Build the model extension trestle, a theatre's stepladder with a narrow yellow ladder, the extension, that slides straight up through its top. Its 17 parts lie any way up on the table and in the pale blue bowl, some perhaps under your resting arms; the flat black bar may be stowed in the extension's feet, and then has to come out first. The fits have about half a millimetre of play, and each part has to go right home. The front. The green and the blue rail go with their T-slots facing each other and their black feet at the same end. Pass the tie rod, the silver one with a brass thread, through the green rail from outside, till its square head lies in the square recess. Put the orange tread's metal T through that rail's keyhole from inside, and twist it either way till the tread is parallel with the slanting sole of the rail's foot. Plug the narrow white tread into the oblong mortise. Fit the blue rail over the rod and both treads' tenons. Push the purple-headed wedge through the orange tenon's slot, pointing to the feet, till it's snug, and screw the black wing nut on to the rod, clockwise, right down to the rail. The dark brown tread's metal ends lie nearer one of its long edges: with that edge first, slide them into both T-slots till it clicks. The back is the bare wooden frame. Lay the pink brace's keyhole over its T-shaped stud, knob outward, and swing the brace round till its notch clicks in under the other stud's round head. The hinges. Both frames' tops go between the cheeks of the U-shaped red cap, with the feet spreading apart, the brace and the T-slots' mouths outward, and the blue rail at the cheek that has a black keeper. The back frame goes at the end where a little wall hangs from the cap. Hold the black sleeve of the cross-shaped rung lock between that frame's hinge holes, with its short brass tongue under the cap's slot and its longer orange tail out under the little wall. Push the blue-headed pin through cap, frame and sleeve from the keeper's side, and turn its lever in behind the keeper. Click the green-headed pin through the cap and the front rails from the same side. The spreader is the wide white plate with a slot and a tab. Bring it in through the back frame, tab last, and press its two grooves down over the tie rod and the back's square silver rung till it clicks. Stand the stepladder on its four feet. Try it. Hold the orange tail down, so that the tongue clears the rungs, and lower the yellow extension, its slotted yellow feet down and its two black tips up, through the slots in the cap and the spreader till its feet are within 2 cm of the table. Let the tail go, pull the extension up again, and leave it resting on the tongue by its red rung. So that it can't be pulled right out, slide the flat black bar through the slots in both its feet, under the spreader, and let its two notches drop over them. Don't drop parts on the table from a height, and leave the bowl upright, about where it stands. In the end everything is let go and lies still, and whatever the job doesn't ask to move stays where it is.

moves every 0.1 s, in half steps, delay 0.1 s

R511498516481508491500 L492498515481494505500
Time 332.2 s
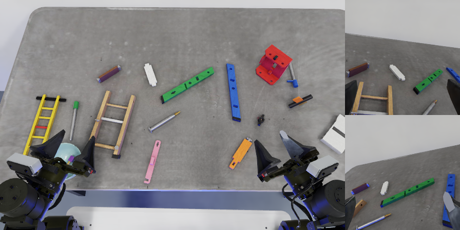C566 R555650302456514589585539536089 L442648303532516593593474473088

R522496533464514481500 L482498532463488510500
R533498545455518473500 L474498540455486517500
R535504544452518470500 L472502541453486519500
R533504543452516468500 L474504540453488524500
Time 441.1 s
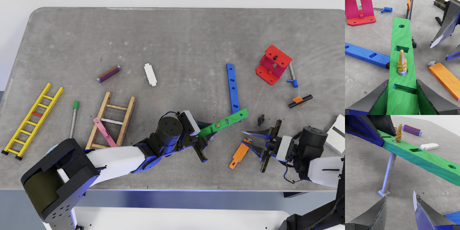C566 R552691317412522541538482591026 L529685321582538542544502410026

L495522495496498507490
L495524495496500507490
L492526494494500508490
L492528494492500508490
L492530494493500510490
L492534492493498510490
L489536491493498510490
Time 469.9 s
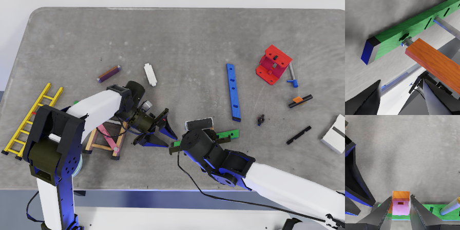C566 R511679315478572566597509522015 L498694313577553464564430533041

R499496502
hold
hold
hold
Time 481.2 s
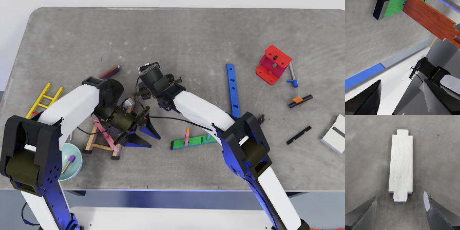C566 R480703371478574563594498534047 L486682309577553463564430533041

R497484513507504504500
R497486513505502505500
R497486511505502505500
R497486511505502505500
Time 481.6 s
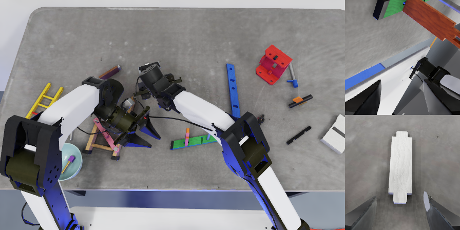C566 R480703371478574564594498534047 L486682309577553463564430533041

R497486511505502505500
R497486511505502505500
R497486511505502505500
R496488509505502503500
R498492507
R500494506
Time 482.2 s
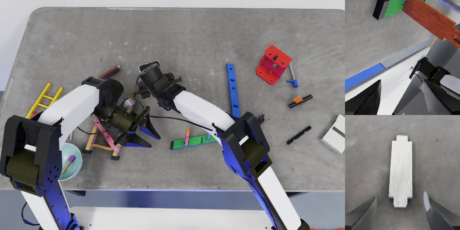C566 R479702372478573565594499534047 L486682309577553463564430533041

R499496504
R501496504
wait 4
R495506518501502502500
R490514530501502504500
R494520522
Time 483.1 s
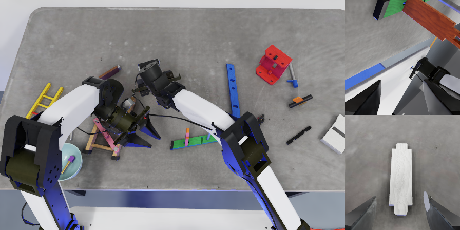C566 R478701376477571567595500532047 L486682309577553463564430533041

R496524514
R491520513
R491520513
R496522509
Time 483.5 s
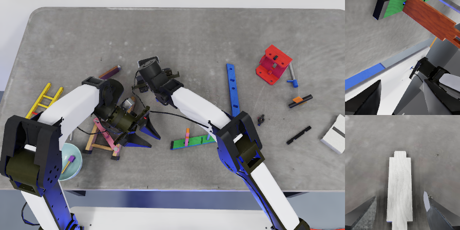C566 R477704379477570567595500532047 L486682309577553463564430533041

R498518507
R495516505
R493516506
R493520506
